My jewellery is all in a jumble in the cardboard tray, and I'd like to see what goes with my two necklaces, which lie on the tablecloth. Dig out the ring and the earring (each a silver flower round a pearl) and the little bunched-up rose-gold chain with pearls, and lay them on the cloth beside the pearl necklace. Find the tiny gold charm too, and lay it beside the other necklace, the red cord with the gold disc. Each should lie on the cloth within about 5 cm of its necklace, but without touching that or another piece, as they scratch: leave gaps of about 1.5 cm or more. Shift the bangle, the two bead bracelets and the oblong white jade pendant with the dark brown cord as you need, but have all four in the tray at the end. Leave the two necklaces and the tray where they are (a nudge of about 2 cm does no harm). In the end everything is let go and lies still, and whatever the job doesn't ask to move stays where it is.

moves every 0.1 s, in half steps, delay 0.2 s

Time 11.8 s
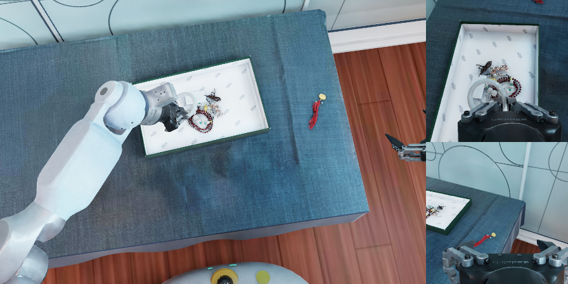C574 R603762336458560569585498553104e616736197 L481800352540588525536510407009e407726255

L488502510496474509500e724660436
L464504519497464518500e803706418
L439514523496454522500e879772382
L416524524496450522500e931830347
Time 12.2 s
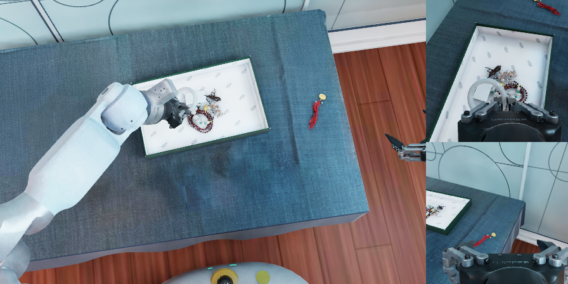C574 R603762336458560569585498553104e616736197 L484799355540586530548508413009e402716260

L420528525501462515500e937882318
L459518512504488509500e939926298
L491512496e941934296
L498504498e942926301
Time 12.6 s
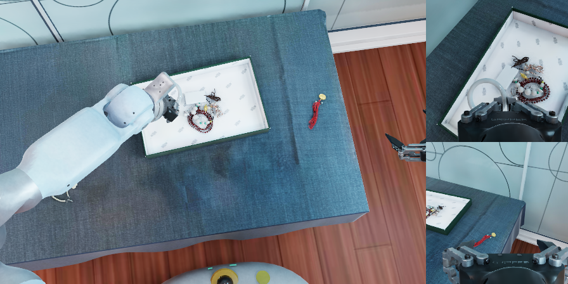C574 R603762336458560569585498553104e616736197 L474801360525589538568513428009e400698269

Le942926301
Le942926301
Le942926301
Le942926301
Le942926301
Le942926301
L484510499495500507500
L468518498489500512500
L474524507491500515500
L488530508493500513500e537474538
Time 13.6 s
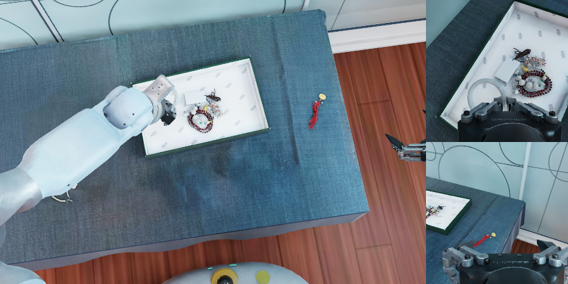C574 R603762336458560569585498553104e616736197 L471804359521591536568513428009e401697270

L497532504496500511500
L493522507497500507500
L495518505497500506500e526482523
L497510504e522472523
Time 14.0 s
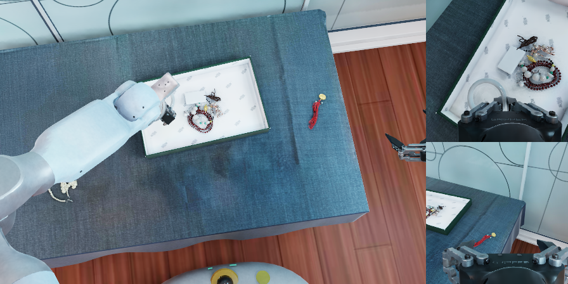C574 R603762336458560569585498553104e616736197 L468810359514594532567515427009e408693277

L499504506
L495506507
L499510504
L502514500e523478519
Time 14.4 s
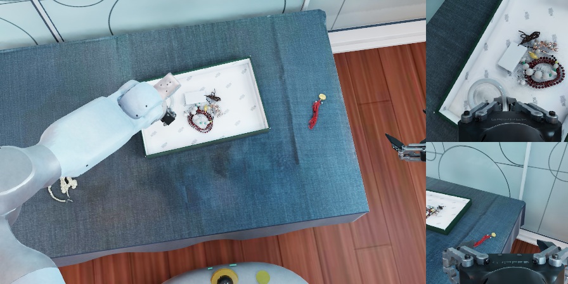C574 R603762336458560569585498553104e616736197 L468812359512595530566515427009e411690280

L504514499e526470521
L495506507
L495500507
hold
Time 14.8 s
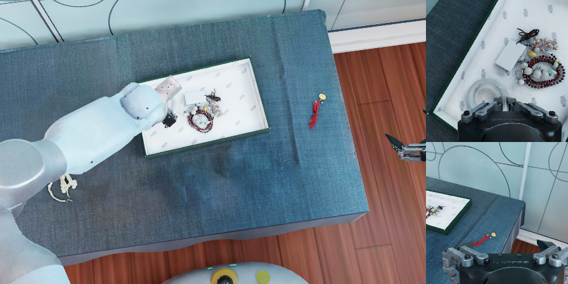C574 R603762336458560569585498553104e616736197 L468815359512595530566515427009e414687282

hold
hold
L502498502500500500514
L502498502500500500512
L502500502500500500508
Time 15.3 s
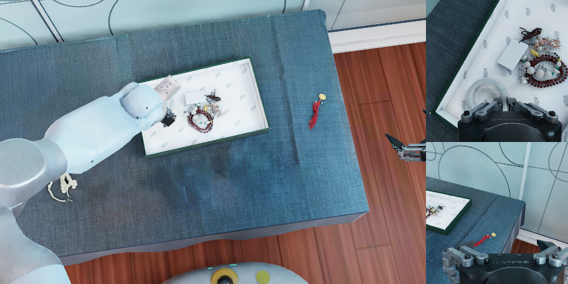C574 R603762336458560569585498553104e616736197 L468815359512595530566515427010e414687282

hold
hold
hold
hold
